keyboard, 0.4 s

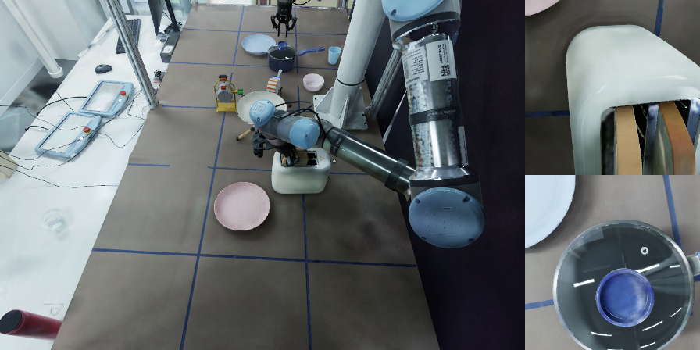R 117 790 1490, -1 100 0, 97 0 -23, 40. L 130 799 635, 41 89 19, -3 -19 98, 20. Camera 1008, 1 82 57, 100 -1 0

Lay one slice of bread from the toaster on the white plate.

L> r1 w1 x10
